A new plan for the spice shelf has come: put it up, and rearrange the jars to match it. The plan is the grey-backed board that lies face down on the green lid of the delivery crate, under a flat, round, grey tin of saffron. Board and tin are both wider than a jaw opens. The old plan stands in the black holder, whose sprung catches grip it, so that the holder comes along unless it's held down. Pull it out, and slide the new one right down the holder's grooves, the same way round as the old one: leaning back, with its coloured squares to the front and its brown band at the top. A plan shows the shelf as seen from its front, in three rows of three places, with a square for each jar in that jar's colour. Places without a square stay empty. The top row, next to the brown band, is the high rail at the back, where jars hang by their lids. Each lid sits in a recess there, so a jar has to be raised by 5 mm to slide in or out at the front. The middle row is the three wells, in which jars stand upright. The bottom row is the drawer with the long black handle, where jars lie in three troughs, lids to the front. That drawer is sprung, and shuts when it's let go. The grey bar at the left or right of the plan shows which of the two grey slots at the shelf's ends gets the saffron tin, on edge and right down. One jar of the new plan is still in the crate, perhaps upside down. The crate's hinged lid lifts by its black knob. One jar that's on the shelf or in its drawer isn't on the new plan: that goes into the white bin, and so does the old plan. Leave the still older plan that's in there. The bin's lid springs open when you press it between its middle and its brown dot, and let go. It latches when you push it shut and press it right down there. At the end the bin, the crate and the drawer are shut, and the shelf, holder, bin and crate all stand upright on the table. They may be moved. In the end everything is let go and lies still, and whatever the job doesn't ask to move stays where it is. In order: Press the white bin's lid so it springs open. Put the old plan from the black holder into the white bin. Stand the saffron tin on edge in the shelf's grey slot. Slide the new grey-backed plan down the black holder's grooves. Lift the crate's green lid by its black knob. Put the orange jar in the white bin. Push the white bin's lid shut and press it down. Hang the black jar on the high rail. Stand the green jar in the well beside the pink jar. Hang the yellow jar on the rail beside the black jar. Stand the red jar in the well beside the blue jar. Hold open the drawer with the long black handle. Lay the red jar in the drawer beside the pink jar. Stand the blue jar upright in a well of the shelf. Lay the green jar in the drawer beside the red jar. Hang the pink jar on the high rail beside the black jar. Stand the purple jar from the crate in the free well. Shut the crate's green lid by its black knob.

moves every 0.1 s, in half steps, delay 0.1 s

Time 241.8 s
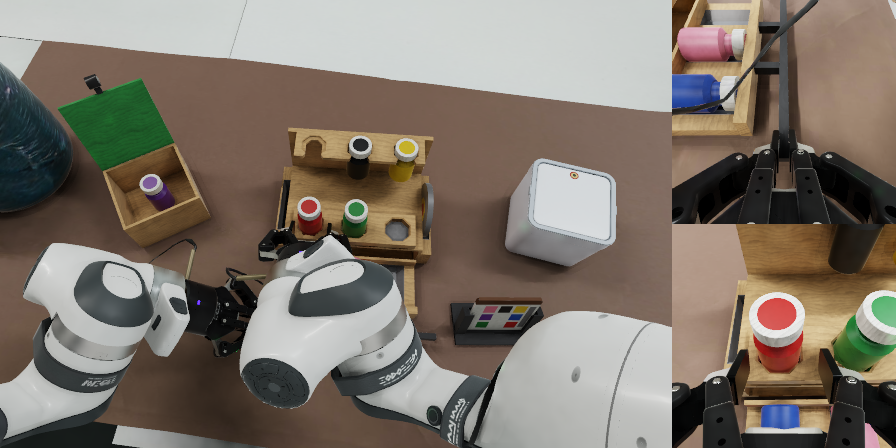C565 R493670327506563578600500492058e576567227 L476689287574567495493500400012e398555223

R492518519
R493504507
R494496501
R496494499
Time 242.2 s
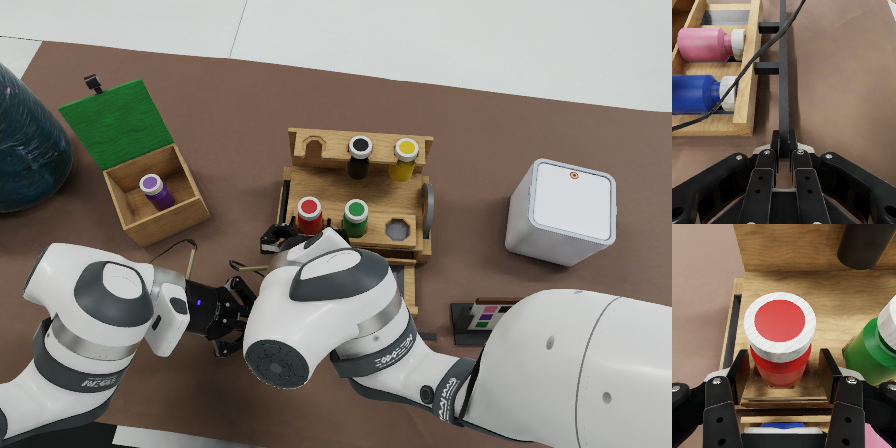C565 R492674331506563577600500492058e575570231 L476688287574567495493500400012e398555223

R496496499
R498496498
hold
hold
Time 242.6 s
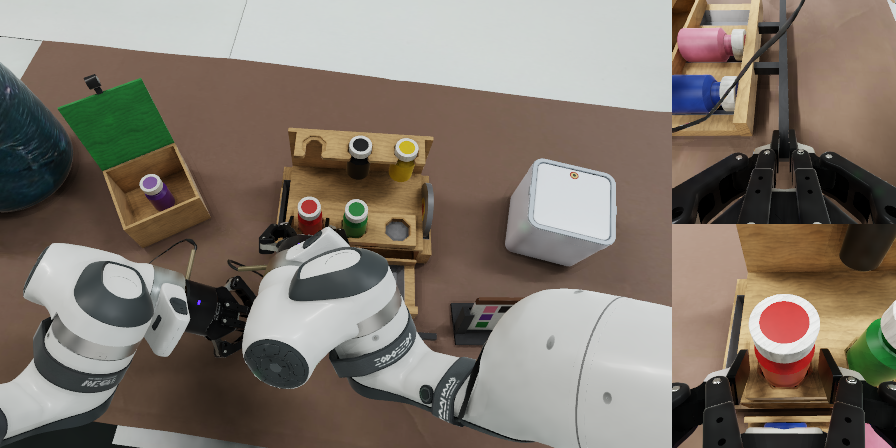C565 R492674331505563577600501492058e575570231 L476688287574567495493500400012e398555223

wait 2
R502498500500500498460
R502498500500500498460
R502498500500500498460
R502498500500500498460
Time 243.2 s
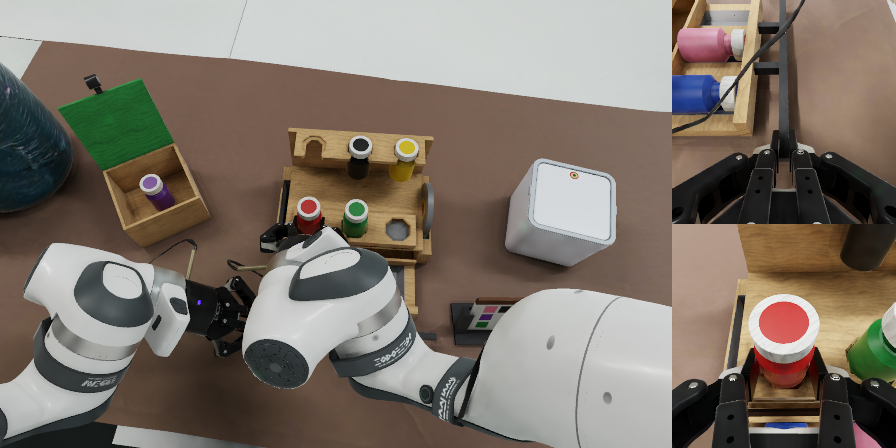C565 R492673331505563577600501492041e575570231 L476688287574567495493500400012e398555223

R502498500500498498460
R502498500500498498460
R502498500500498498460
hold
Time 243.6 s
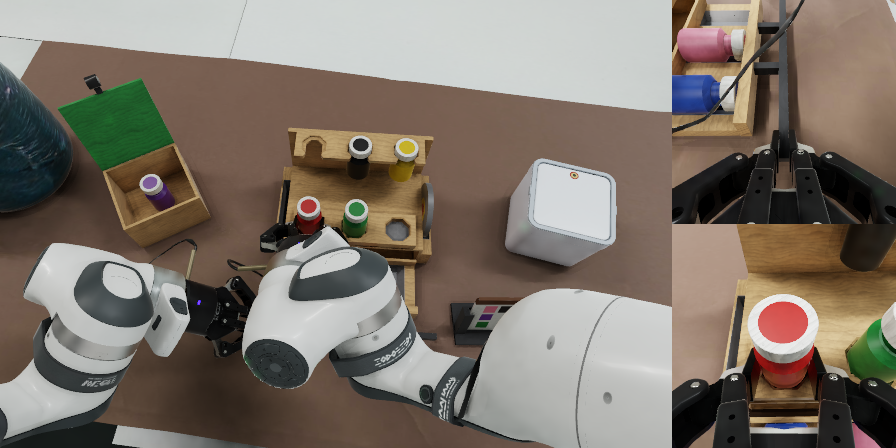C565 R492673331505563577600501492041e575570231 L476688287574567495493500400012e398555223

hold
hold
hold
R502478500
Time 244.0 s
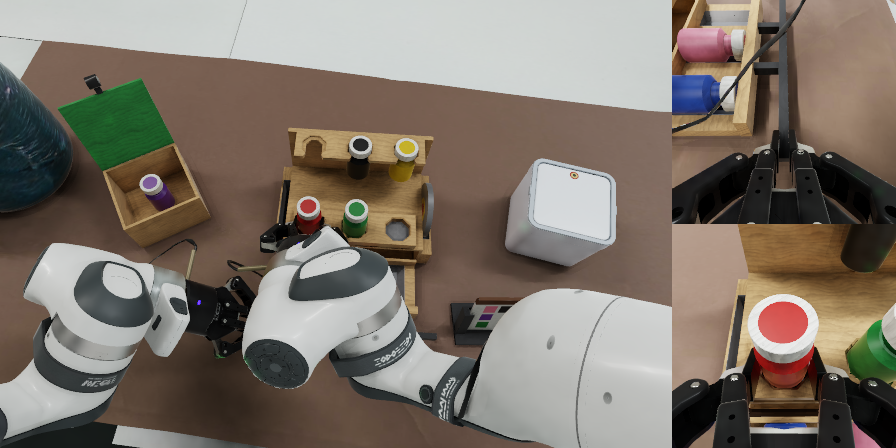C565 R492673331505563577600500493041e575570231 L476688287574567495493500400012e398555223

R502458500
R506442485498486484490
R510430470496474468490
R519434445493454444490
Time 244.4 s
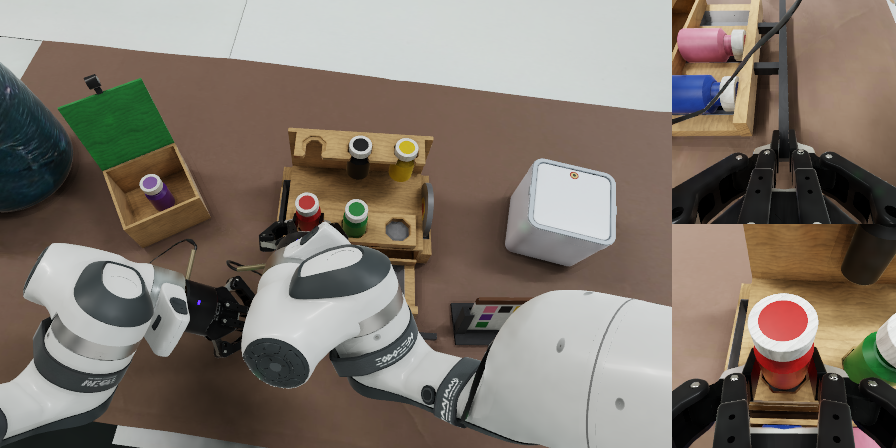C565 R491669331505562578600495498041e576569229 L476688287574567495493500400012e398555223

R532450421490440425490
R547468409489432413490
R556478406488428409490
R569486414488428407490
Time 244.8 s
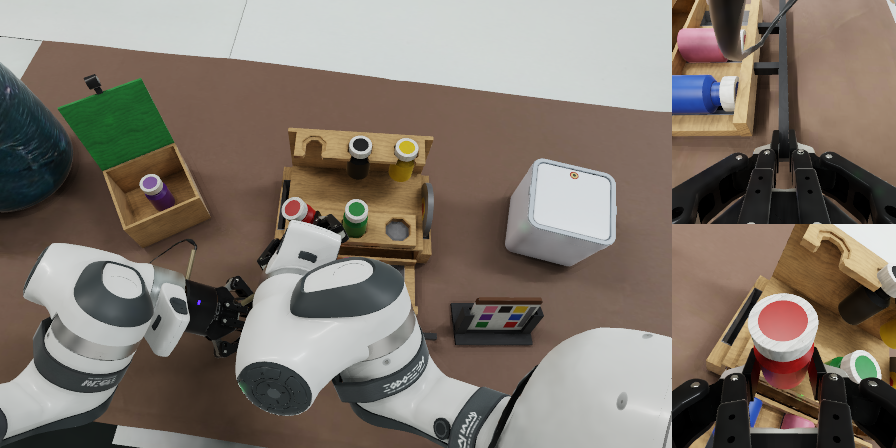C565 R492661323503563578585457531041e579563221 L476688287574567495493500400012e398555223

R578490421488426407490
R588494430488426407490
R594498433488426409490
R599498437488426409490
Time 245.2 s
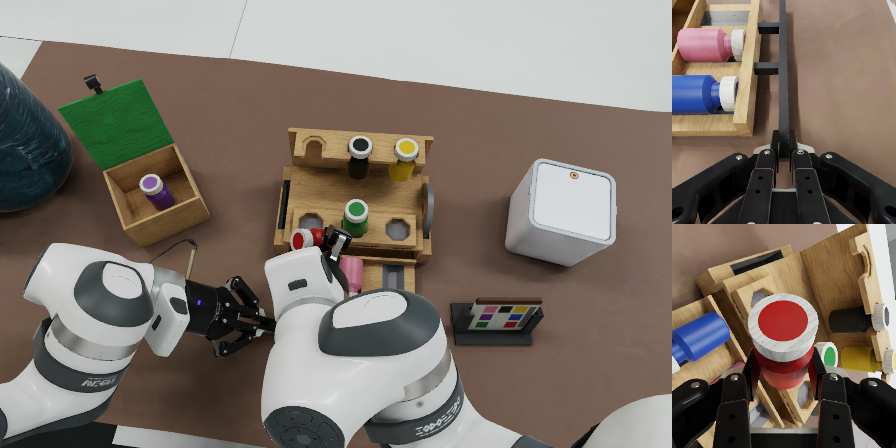C565 R500659314503564577534427560041e584558210 L476688287574567495493500400012e398555223

R601498436488424409490
R599498441488424411490
R598498445488424411490
R594504460489424413490
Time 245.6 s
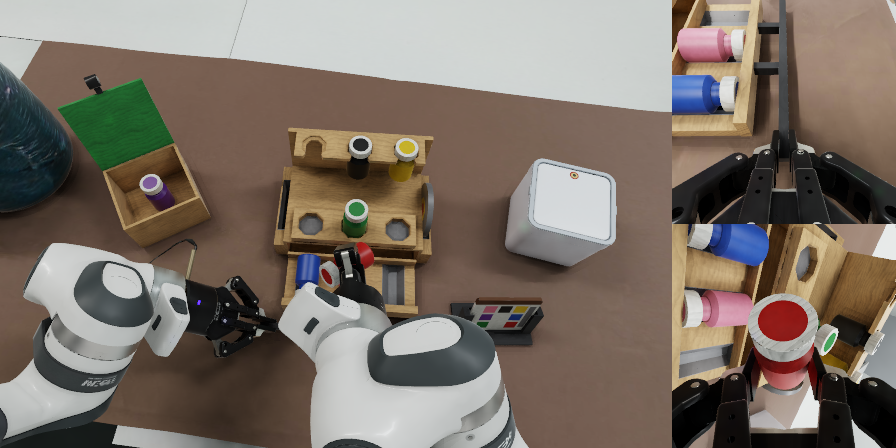C565 R512660307503566575468430564041e588555200 L476688287574567495493500400012e398555223

R585510471489422413490
R574524492489422415490
R564534512489422415490
R552548527492426420490
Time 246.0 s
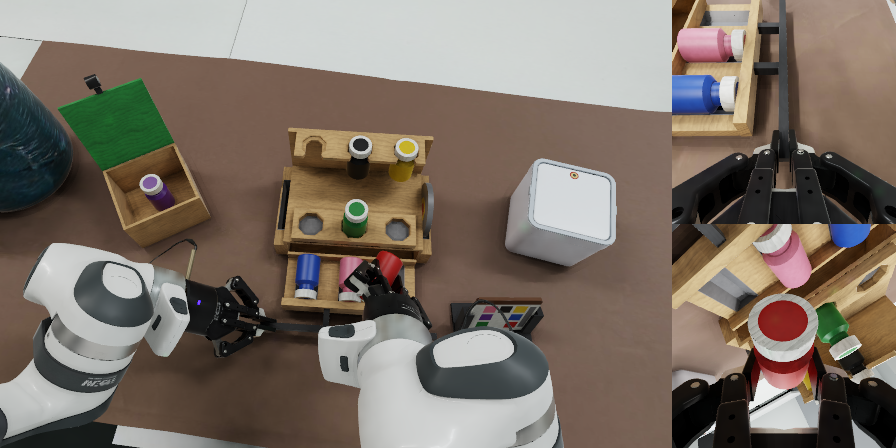C565 R524663304505568573413467537041e591554194 L476688287574567495493500400012e398555223

R541560539491430429490
R525576537492452453490
R513588535492472473490
R499568526492488489490
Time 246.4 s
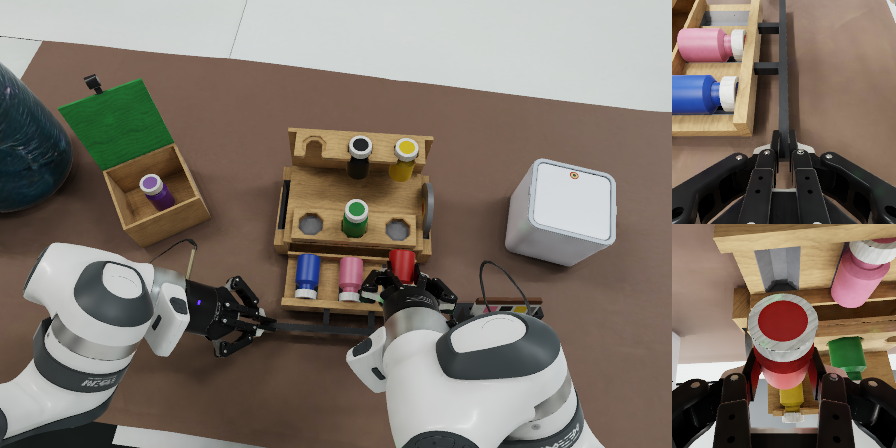C565 R530669308505568573401496510041e591555197 L476688287574567495493500400012e398555223

R489542522494496499490
R486518520
R490504517
R494502515
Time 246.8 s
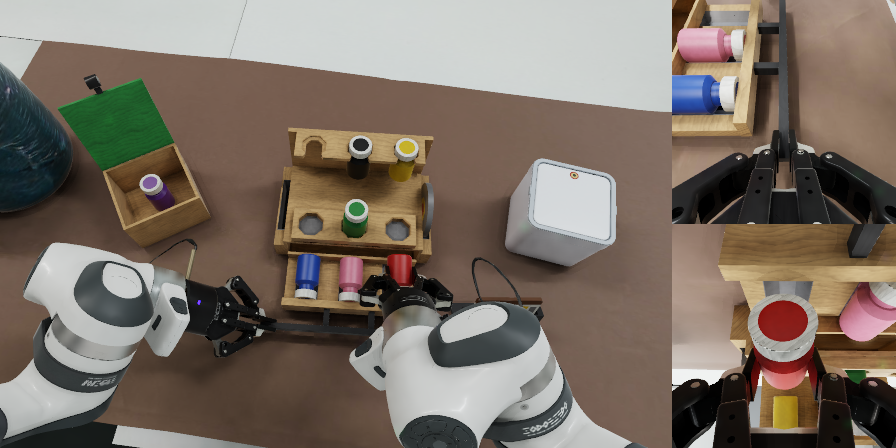C565 R530676309505570571400500506041e590556204 L476688287574567495493500400012e398555223

R496502515
R496504513
R495506509
R494508503
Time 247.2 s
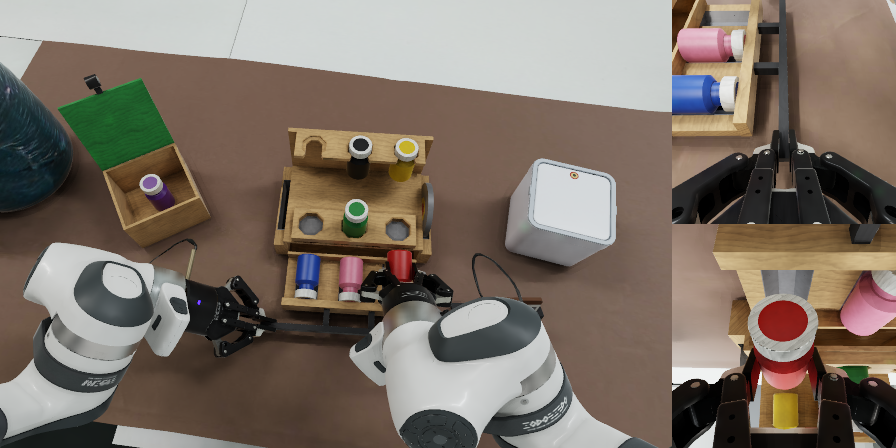C565 R530675311505570572400500507041e590556205 L476688287574567495493500400012e398555223

R494506499
R496502497
R497498496
R500496498
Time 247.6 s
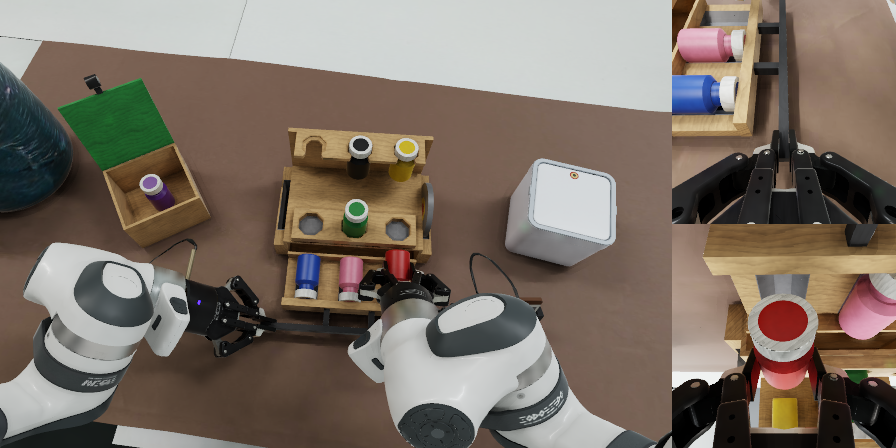C565 R529677311504570571400499507041e589556206 L476688287574567495493500400012e398555223

R502496498
R502496500
R502496500
R502496500
R502496500
R502504502
R505512505
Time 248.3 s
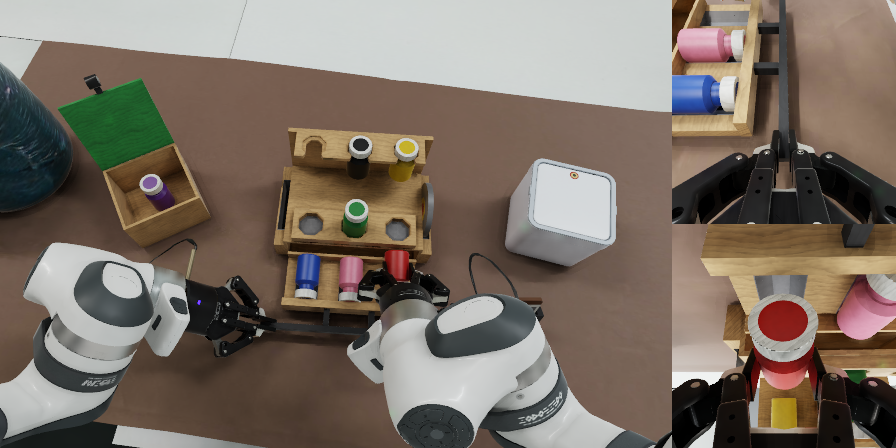C565 R529676311504570571400499507041e589556206 L476688287574567495493500400012e398555223

R504520503
R503526504
R502530498
R499530496
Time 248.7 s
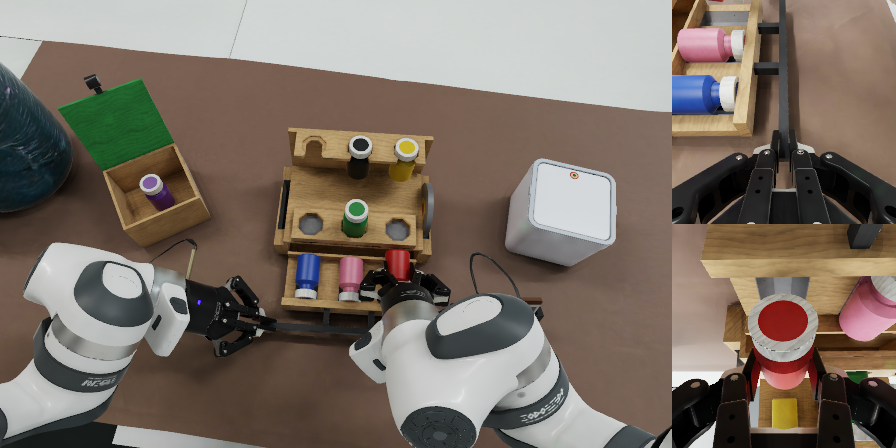C565 R530678311503570572400498506041e589556207 L476688287574567495493500400012e398555223

R499524492
R498518486
R500512484
R501510480
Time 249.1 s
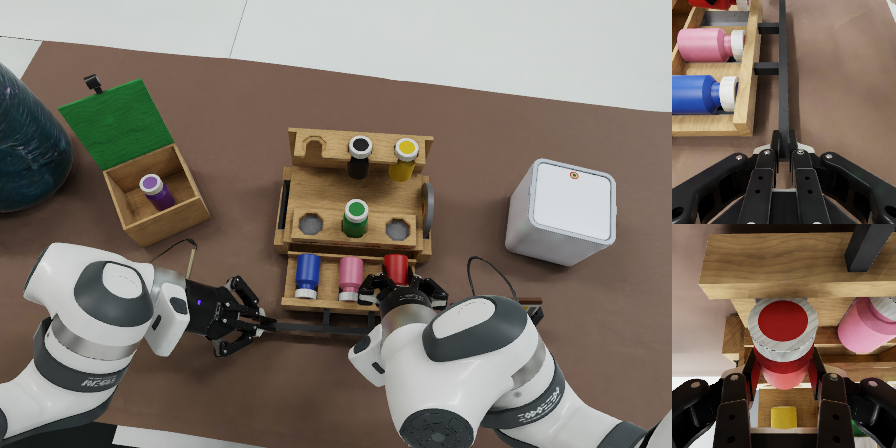C565 R529680310503570571400498506041e589557209 L476688287574567495493500400012e398555223

R506510481
R508510485
R508514485
R508518485497502496490
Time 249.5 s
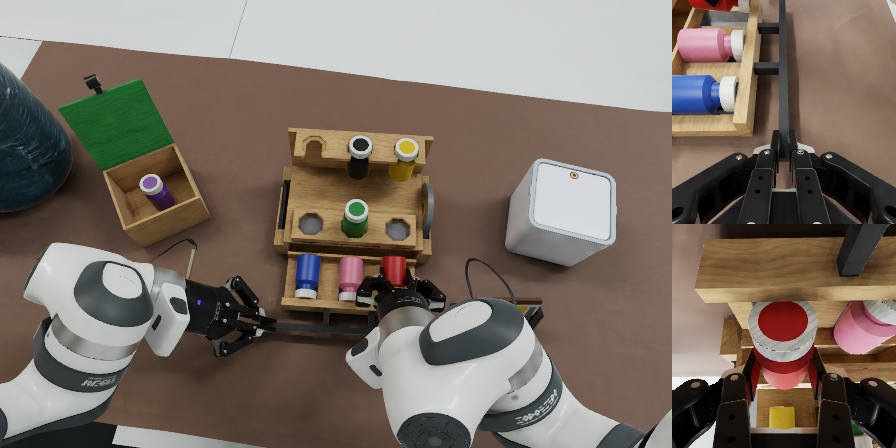C565 R528680310503570571400498506041e589557209 L476688287574567495493500400012e398555223

R508522487494500497490
R509528489492500497490
R509532489487500496490
R509536491483500496490
R507538493481500496490
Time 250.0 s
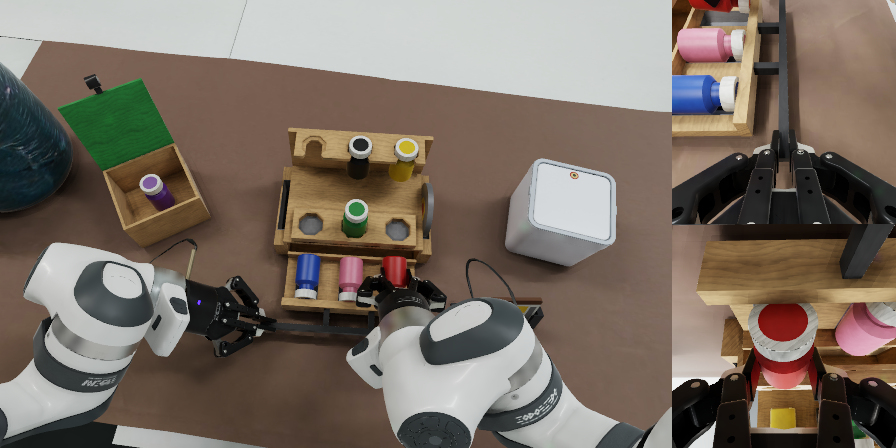C565 R529681310503570571400498506041e589557209 L476688287574567495493500400012e398555223

R503538496482500498490
R501538496482500498490
R502538498482502498490
R502532498486502498490
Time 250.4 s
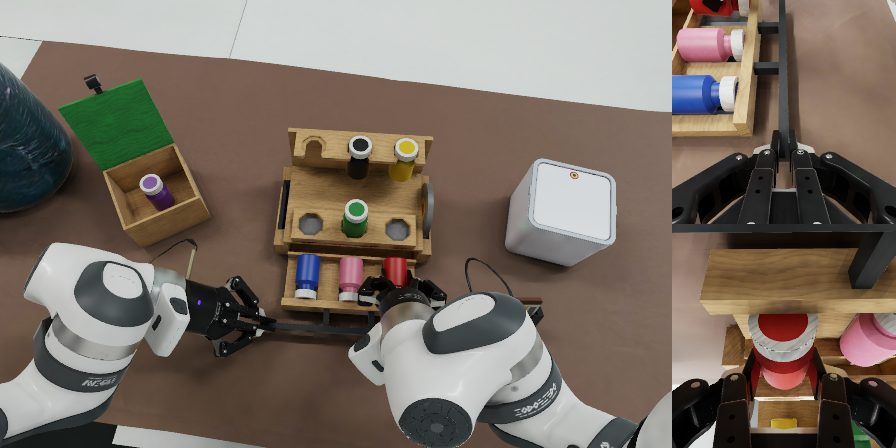C565 R529683310503573568400499506041e588558211 L476689287574567495493500400012e398555223

R500526498488500500490
R500520498490500499490
R501516496490500499490
R501514496492500499490
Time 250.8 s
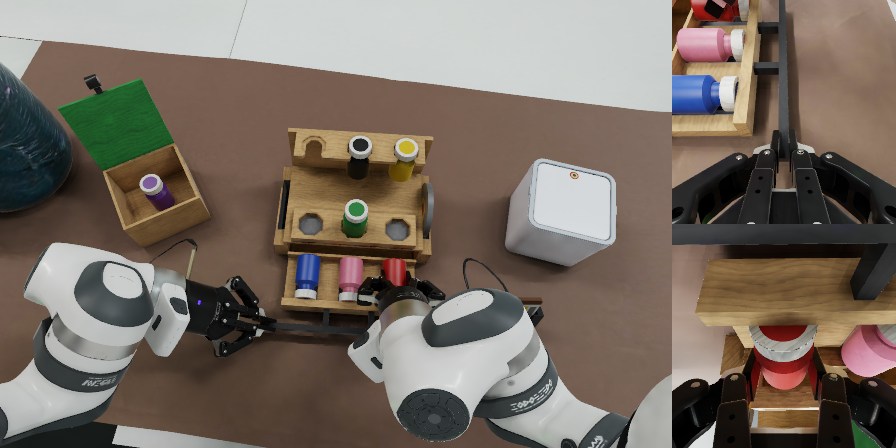C565 R529685310503575566400499506041e588558213 L476689287574567495493500400012e398555223

R501514496492500499490
R501512496492502499490
R499510496494500499490
R497506496
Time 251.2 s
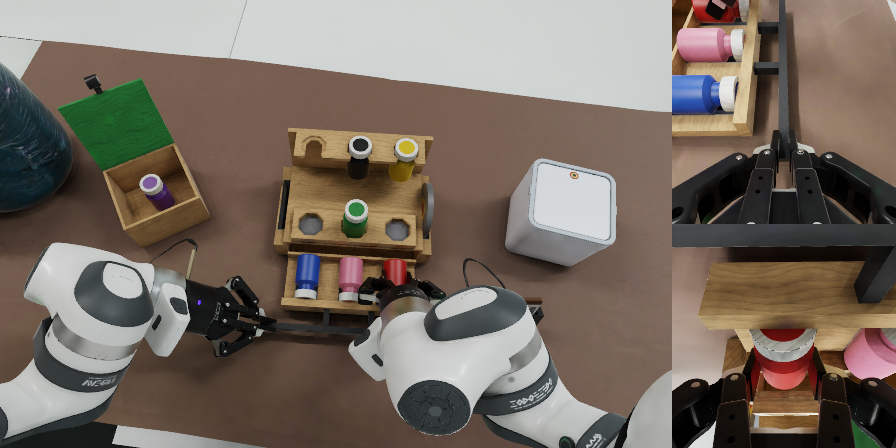C565 R530686310504577564400499507041e588558213 L476689287574567495493500400012e398555223

R497504496
R497502496
R497500496
R497500496
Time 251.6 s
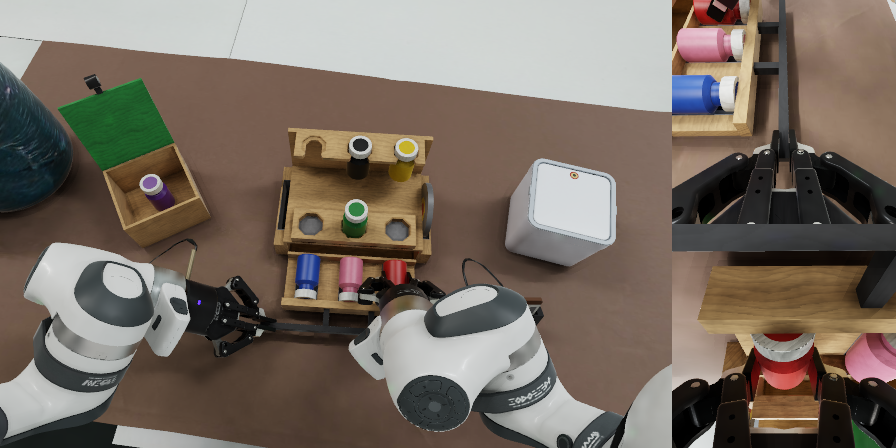C565 R530687310504577563400499507041e588559214 L476689287574567495493500400012e398555223

R497500496
R497500496
R497500496500500500521
R497500496500500500521
R497500496500500500521
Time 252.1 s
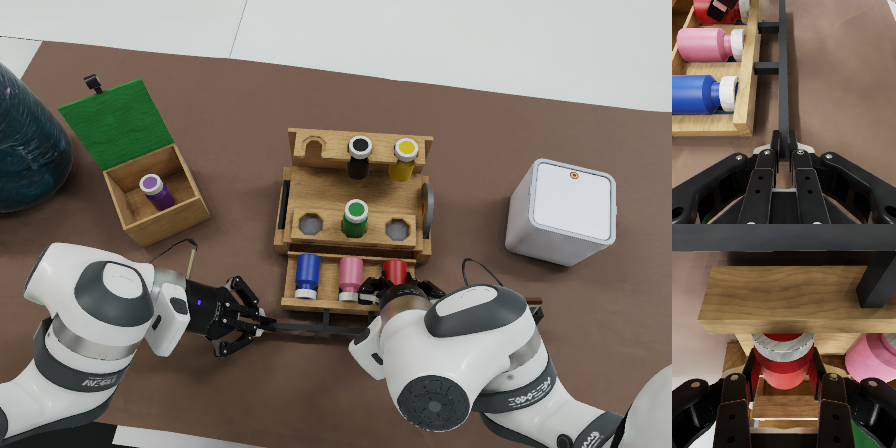C565 R530687310504577563400499507044e588559214 L476689287574567495493500400012e398555223

R500500498500500500516
R506498503
R511498507
R511498507
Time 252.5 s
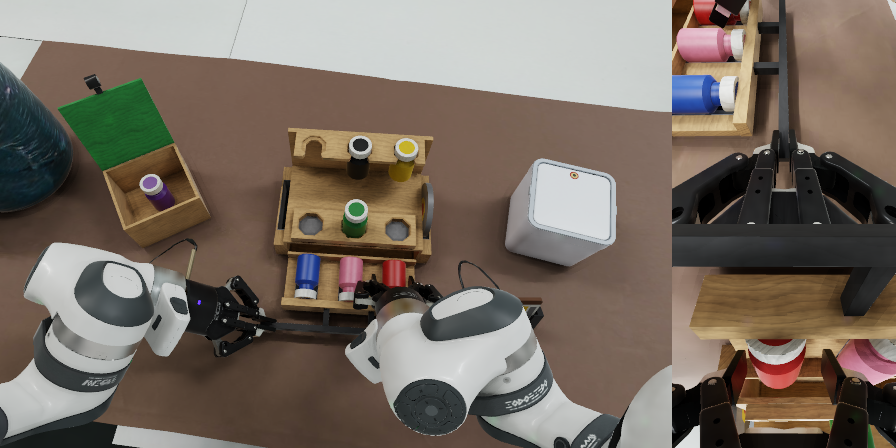C565 R528687309503578563400499506062e588559214 L476689287574567495493500400012e398555223

R511498507
R509498505
R506498503
R502498502
hold
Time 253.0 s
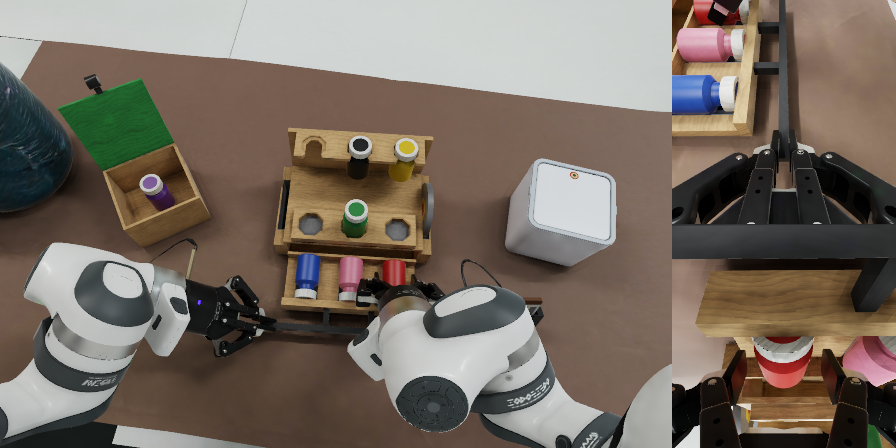C565 R529687310504578563400499507062e588559214 L476689288574567495493500400012e398555223

R500478484
R498460468
R486440453
R476426441
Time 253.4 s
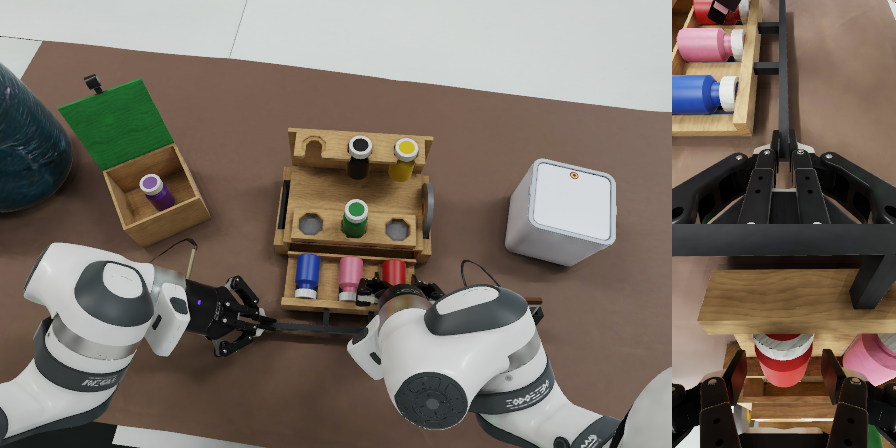C565 R529686309504579561400499507062e588558213 L476689288574567495493500400012e398555223

R447436448508498499500
R423452464508500499500
R398474479508500497500
R376486492506500497500
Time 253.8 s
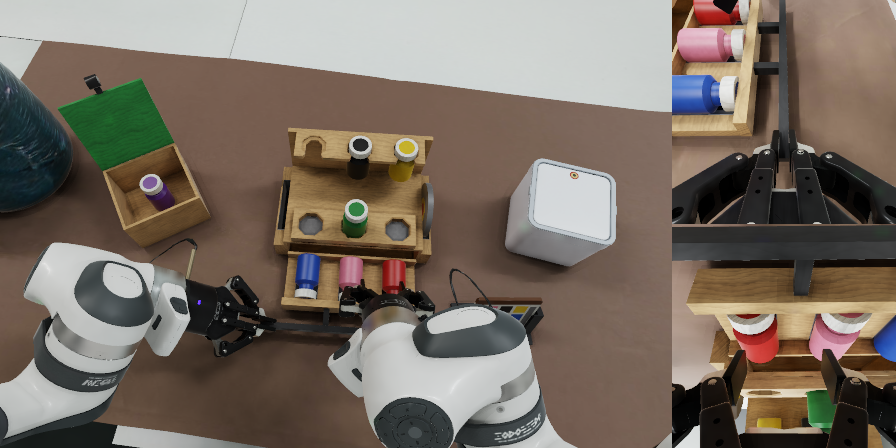C565 R521678303503578563400499507062e588557206 L476689288574567495493500400012e398555223

R359496504
R348508510
R360514512500502502500
R375518514
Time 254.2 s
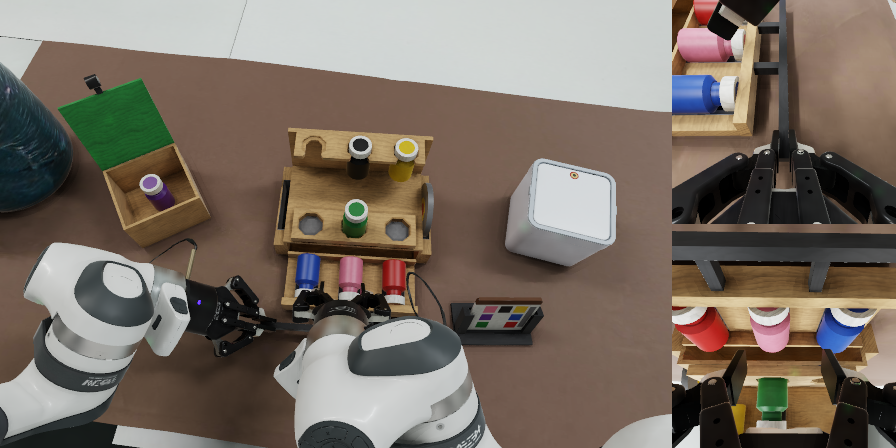C565 R503675302504576565400501505062e583559211 L476689288574567495493500400012e398555223

R413516511
R447510509
R471504506
R482496502
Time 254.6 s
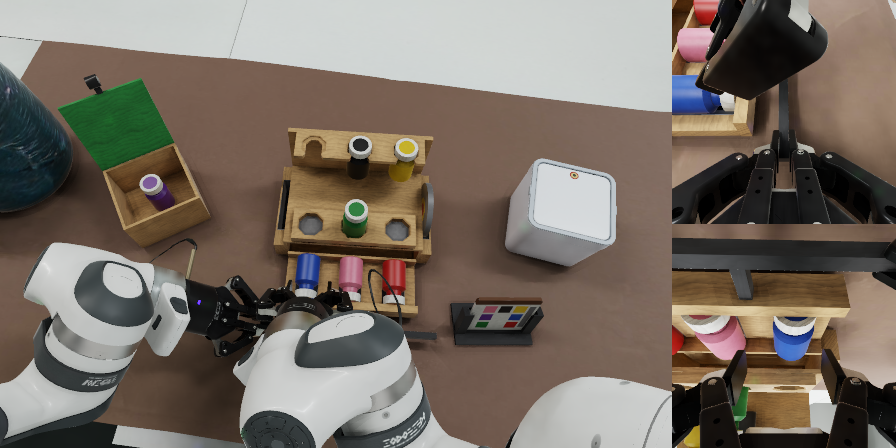C565 R492678303504576564400501505062e577563218 L476688288574567495493500400012e398555223

R486494500
R486494500
R488496498
R490500497
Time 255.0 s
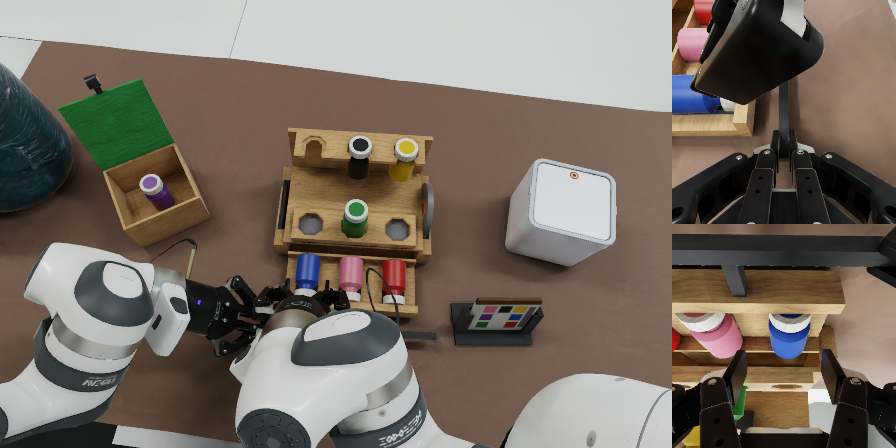C565 R491677304504576565400500506062e577563219 L476688288574567495493500400012e398555223

R494502499
R496504501
hold
hold
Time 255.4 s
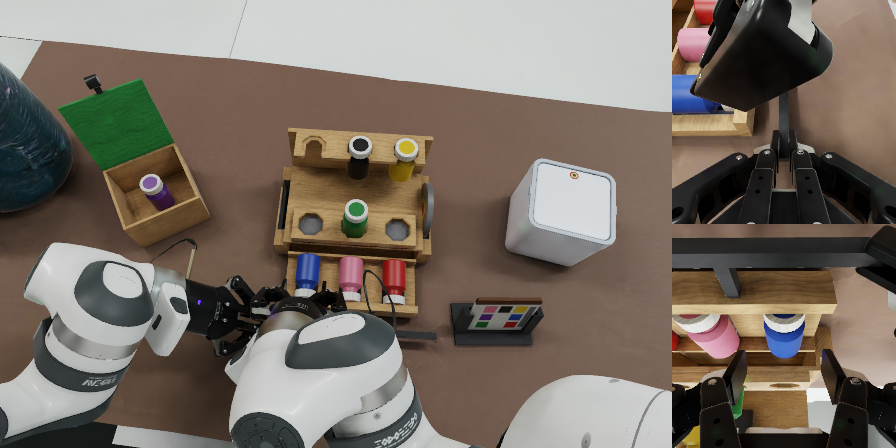C565 R490677303504576565400500507062e577563219 L476688288574567495493500400012e398555223

hold
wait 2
R504510512
R503524524
R505536536
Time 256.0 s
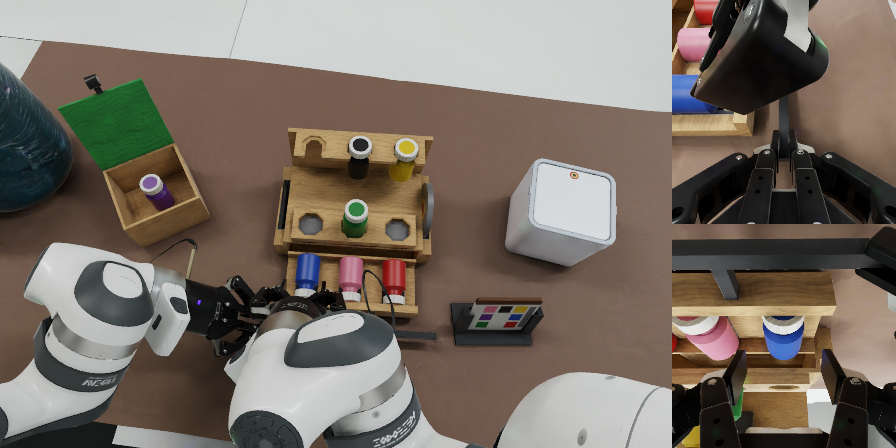C565 R490678303504576565400500507062e576564220 L476688288574567495493500400012e398555223

R504546546
R501550554
R499552555
R496536543
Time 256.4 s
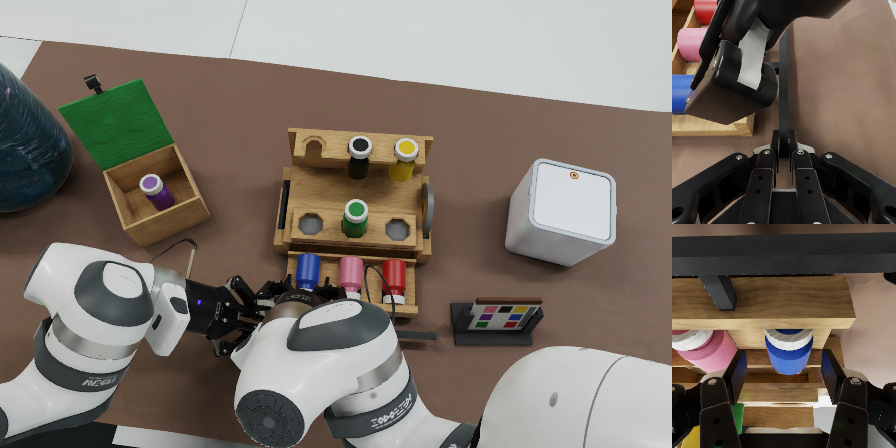C565 R491684308506577564400501509062e575567225 L476688288574567495493500400012e398555223

R492522529502494502500
R490506517504494503500
R494498513504494503500
R495494511504494503500
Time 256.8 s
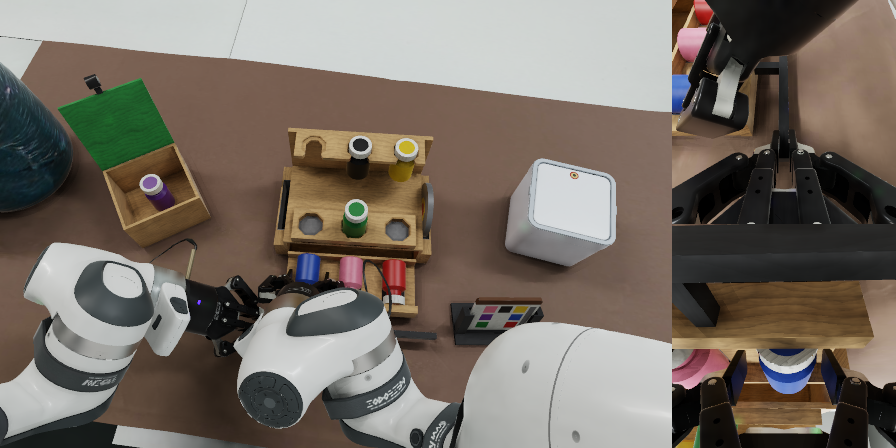C565 R491688311507577563400501510062e573569229 L476688288574567495493500400012e398555223

R497494508504494501500
R499496508504494501500
R501498506
hold
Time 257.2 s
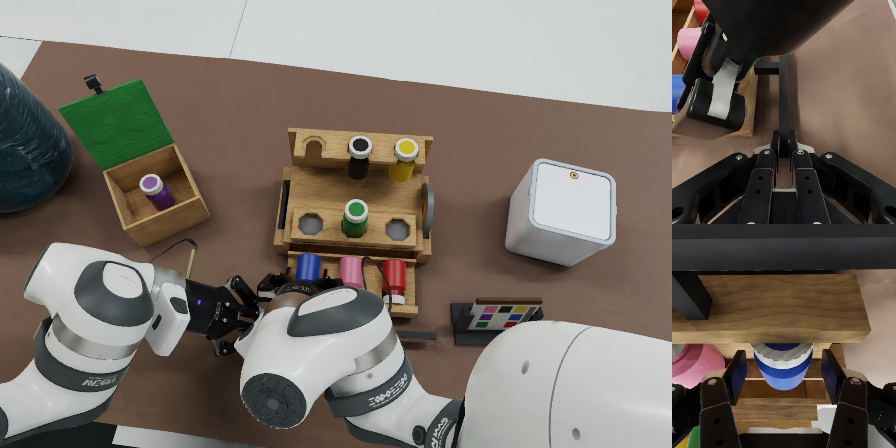C565 R490688312505576565400500507062e573570229 L476688288574567495493500400012e398555223

hold
R503500496
R503500496
R503500496
R503500496
R503500496
R503500496
R501500496
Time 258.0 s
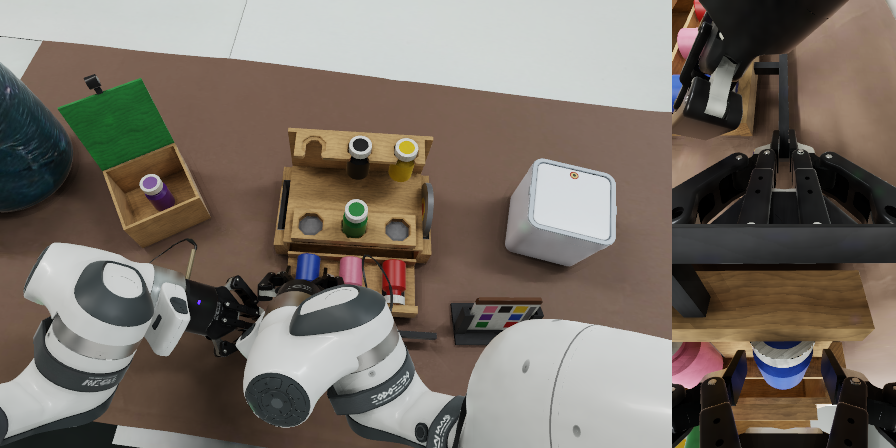C565 R490688313504576565400499506062e573570229 L476688288574567495493500400012e398555223

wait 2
R500496498
R500496498
R502496500
R502496500
R502496500
R502496500
R502496500500500500460
R502498500500500500460
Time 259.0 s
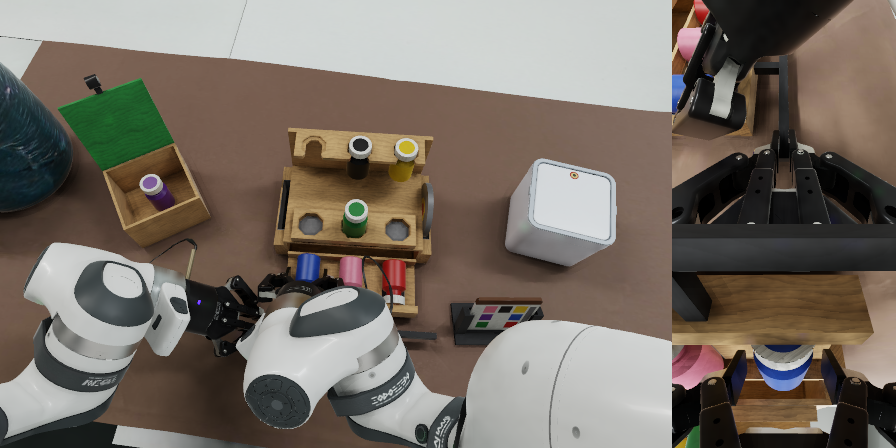C565 R490688312504576565400499506062e573569229 L476688288574567495493500400012e398555223

R502498500500500500460
R502500500500500500460
R500500500498500500460
R500500500498500500460
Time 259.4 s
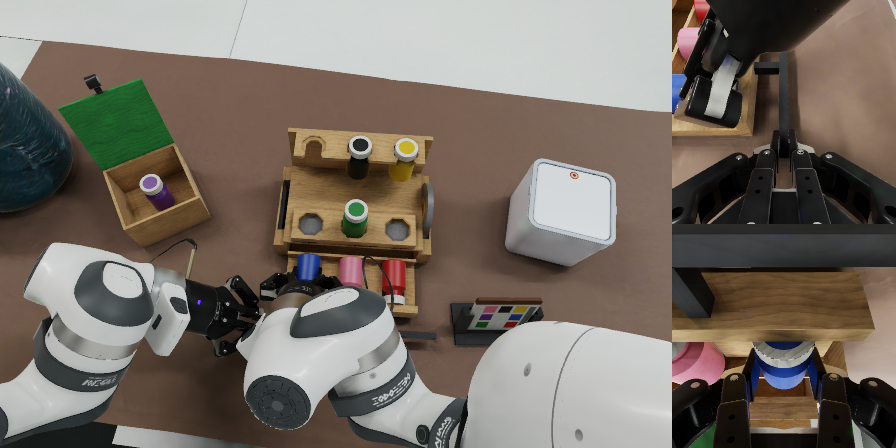C565 R491688312504576565400500506041e573569229 L476689288574567495493500400012e398555223

R500500500498500500460
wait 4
R502480502
R502460502
R507426495501512508490
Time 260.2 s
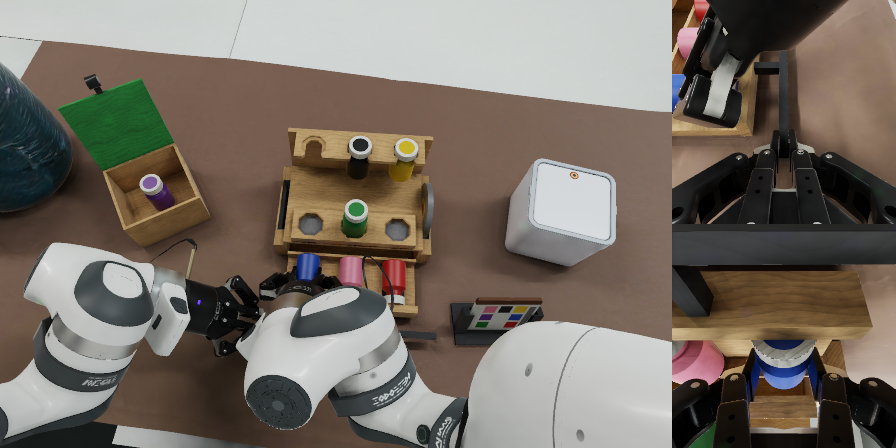C565 R490687313503576565400499506041e574569228 L476689288574567495493500400012e398555223

R512396486504520518490
R529372472511544539490
R545360456516566558490
R557360440516580575490
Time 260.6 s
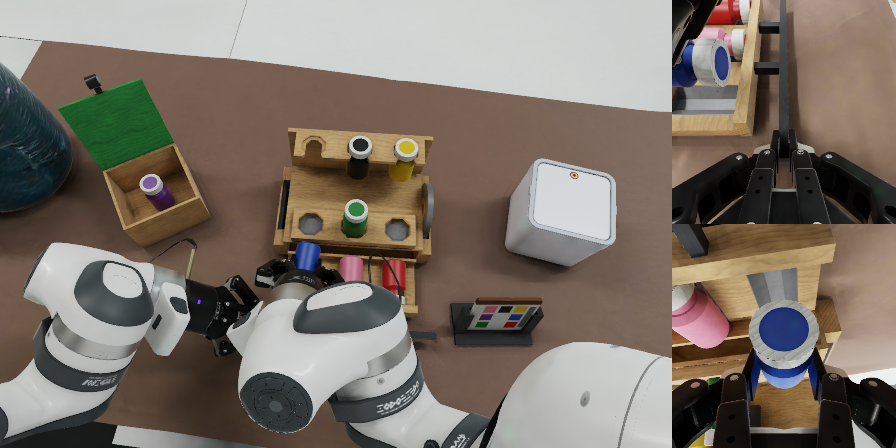C565 R491672312502574567403485520041e578564220 L476688288574567495493500400012e398555223

R562360433517584581490
R564362431517584584490
R564362433519584586490
R562368437518584588490
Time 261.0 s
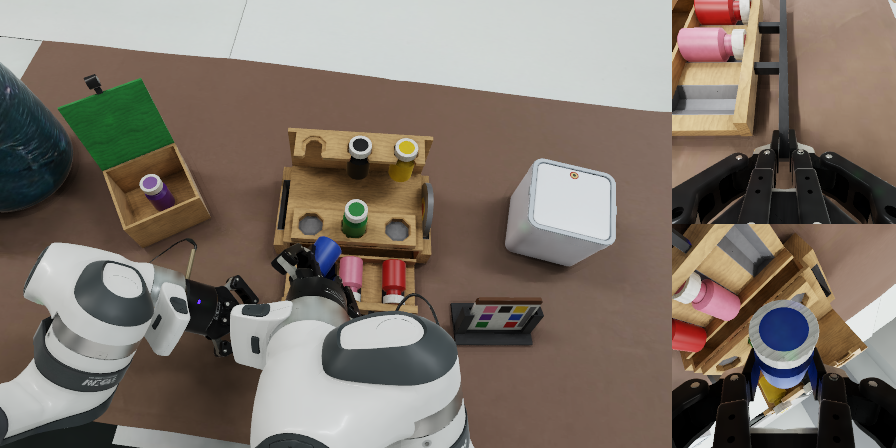C565 R498651305502569573434446553041e586556201 L476688288574567495493500400012e398555223

R561374440518582590490
R561402460518582592490
R561428476518580592490
R564482510518576592490
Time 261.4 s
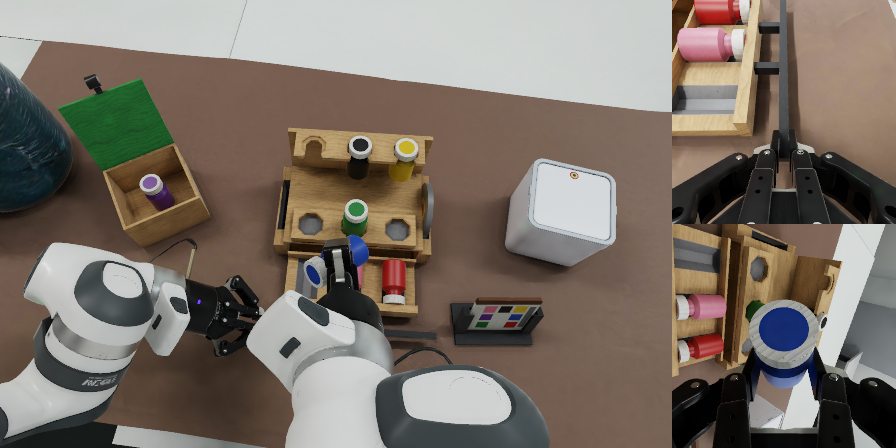C565 R506632298502562579493422562041e595554183 L476688288574567495493500400012e398555223

R549508518511554567490
R544532541513550565490
R525528537512534547490
R525540551515538554490
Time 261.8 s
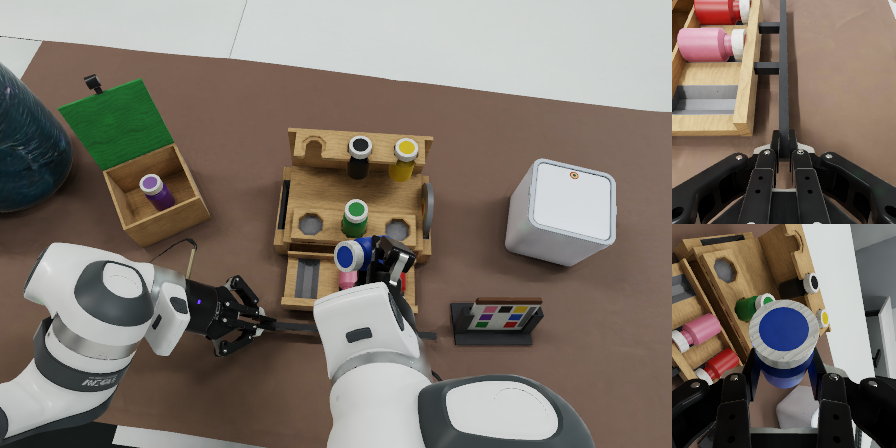C565 R515633300504558581543425551041e596555177 L476688288574567495493500400012e398555223

R514536545512528545490
R515552556511534555490
R509548553508528545490
R510558563509532555490
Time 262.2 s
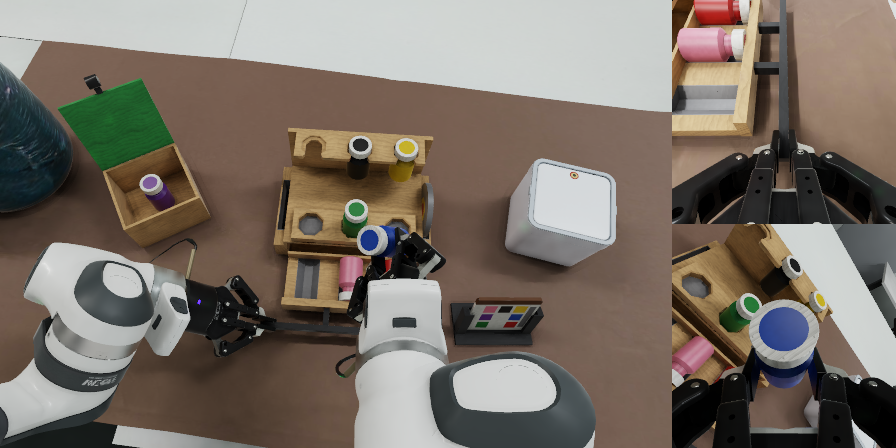C565 R522638306506553585569437535041e594555179 L476688288574567495493500400012e398555223

R503552556508526547490
R507560566511530557490
R502550560509524551490
R505556570512530561490
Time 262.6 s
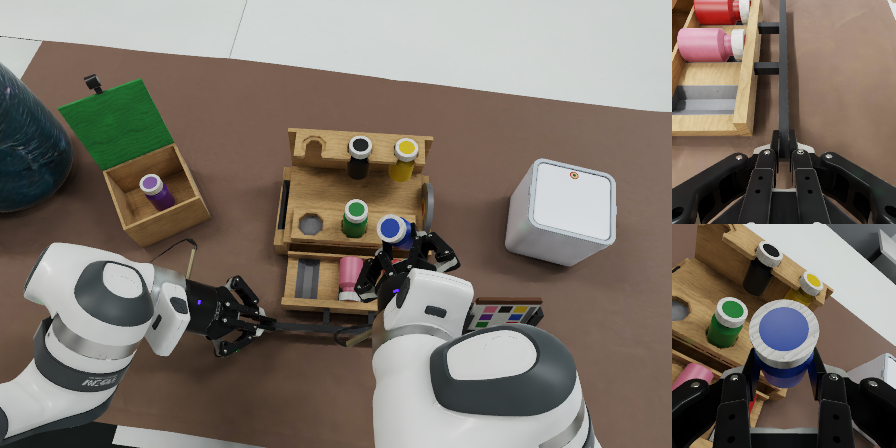C565 R527646313506550587588456519041e591554186 L476688288574567495493500400012e398555223

R496542563508524549490
R502550576512530559490
R495538567510524547490
R494548565510520543490
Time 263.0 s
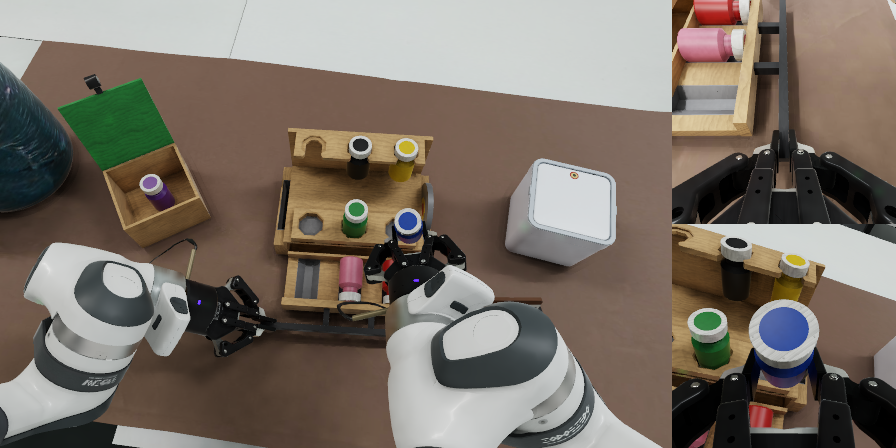C565 R532654319506547588598481503041e590555194 L476688288574567495493500400012e398555223

R492556562509518537490
R487542552508512527490
R481526543504506518490
R477508537503502510490
